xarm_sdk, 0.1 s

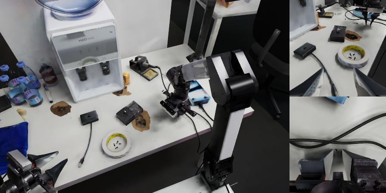R 296 -323 12, -1 0 -100, -95 -30 1, 20. L 207 149 146, 51 -80 -32, -84 -54 1, 39. Camera -121 3 706, 61 -25 -75, -38 -92 0
right.set_servo_cartesian([296.3, -323.3, 12.2, 179.3, 0.0, -72.7])
right.set_gripper_position(190)
left.set_servo_cartesian([207.0, 149.3, 145.5, 178.8, -71.2, -56.1])
left.set_gripper_position(378)

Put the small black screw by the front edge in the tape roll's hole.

right.set_gripper_position(173)
left.set_servo_cartesian([207.1, 149.3, 145.8, 178.8, -71.2, -56.1])
left.set_gripper_position(385)
